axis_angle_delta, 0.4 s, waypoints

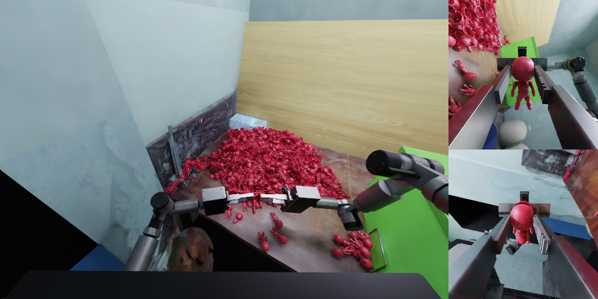R 481 -149 209, 4 100 6, 21 5 -98, 29. L 483 -95 211, 17 -99 1, -21 -3 98, 29. Base. Camera 141 0 720, 78 0 -63, 1 -100 0

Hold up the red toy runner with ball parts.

right position: 0.0 0.0 0.0; gripper: 0.0
left position: 0.2 0.2 0.0; gripper: 0.0
base: 0.0 0.0 0.0
